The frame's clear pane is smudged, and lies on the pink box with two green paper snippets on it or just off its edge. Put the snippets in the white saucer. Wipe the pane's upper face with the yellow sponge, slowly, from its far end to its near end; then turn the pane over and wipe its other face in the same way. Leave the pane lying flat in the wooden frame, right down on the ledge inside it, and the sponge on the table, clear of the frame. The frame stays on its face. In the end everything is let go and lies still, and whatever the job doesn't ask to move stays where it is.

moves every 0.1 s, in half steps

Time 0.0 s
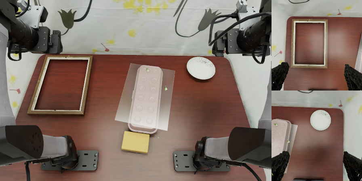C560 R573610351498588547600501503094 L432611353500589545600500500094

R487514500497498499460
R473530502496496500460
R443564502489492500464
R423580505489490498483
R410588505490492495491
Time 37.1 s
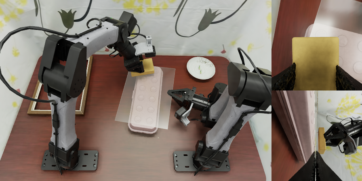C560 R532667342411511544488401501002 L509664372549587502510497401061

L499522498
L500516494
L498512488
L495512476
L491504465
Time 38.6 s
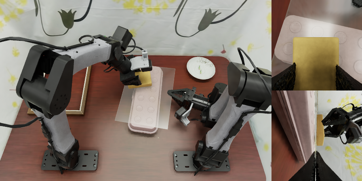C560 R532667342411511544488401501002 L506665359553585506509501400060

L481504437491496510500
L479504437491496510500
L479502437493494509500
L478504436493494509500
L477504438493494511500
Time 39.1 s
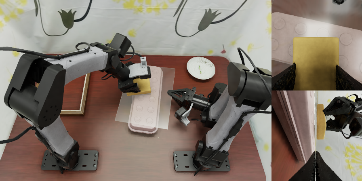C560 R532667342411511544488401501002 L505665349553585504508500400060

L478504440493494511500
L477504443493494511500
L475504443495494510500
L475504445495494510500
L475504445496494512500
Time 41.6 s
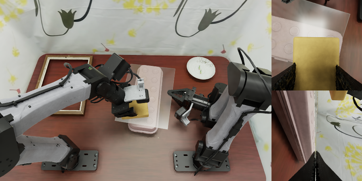C560 R532667342411511544488401501002 L501658321551586501509497400060

L509484554502496506500
L518486560
L528484581
L525484568
L526484569506498500500
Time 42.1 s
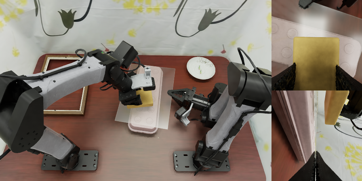C560 R532667342411511544488401501002 L506659333548588500510494401060

L530482574506500498500
L537482589506500498500
L529484572506498498500
L529484566
L530484570
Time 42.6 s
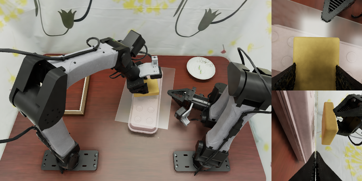C560 R532667342411511544488401501002 L512660345548588501510496401060

L536482585
L524488566
L520490559
L518492553
L521492558
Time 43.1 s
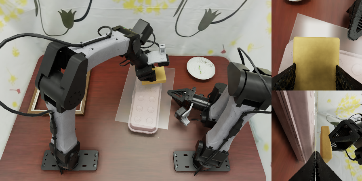C560 R532667342411511544488401501002 L521660360549587503510498401060

L514496550
L508496538
L499496522
L499506513
L496512508
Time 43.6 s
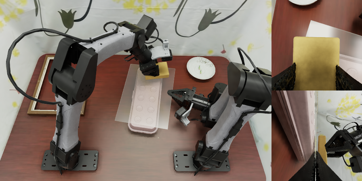C560 R532667342411511544488401501002 L524663367549587503510498401060

L496518508
L496520508
L498522511
L500526511
L500530513
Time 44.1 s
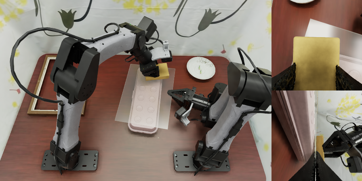C560 R532667342411511544488401501002 L525664368550587502510497401060

L498528511
L495528508
L492526507
L492526507
L500500500500500500500
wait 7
L493500505500498504500
L488500509500498506500
L488500502500498506500
L485498495500498506500
L483500483500498506500
L480500469500498506500
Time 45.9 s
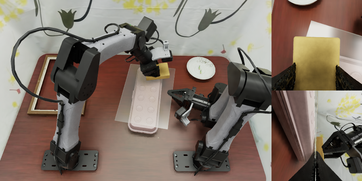C560 R532667342411511544488401501002 L526664368551586503509498400060

L478498457498498507500
L475496450496496508500
L470498443495496510500
L473498438493496511500
L476496436493496511500
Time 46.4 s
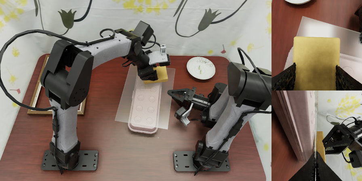C560 R532667342411511544488401501002 L523664363553585505509500400060

L478496436493496511500
L478496436495496510500
L478494436495496510500
L477494438495494510500
L478494440495494508500
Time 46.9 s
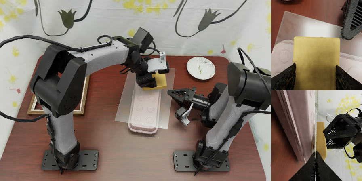C560 R532667342411511544488401501002 L521664354552585504509499400060

L478492440495494508500
L478492440495494508500
L479492437495496508500
L478492436495496508500
L477492438496496508500
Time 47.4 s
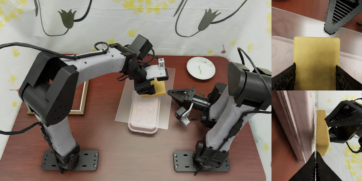C560 R532667342411511544488401501002 L520664346551586504509499400060

L478492440496494508500
L478492440496494508500
L479492444496494508500
L478494446498494507500
L476494447498494507500
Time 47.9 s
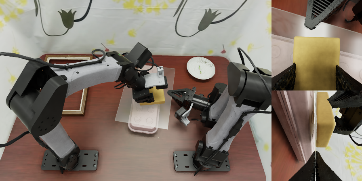C560 R532667342411511544488401501002 L518664337551586503509498400060

L476494447498494507500
L477492449498494507500
L477494449498494507500
L477494449498494507500
L477494449500494506500
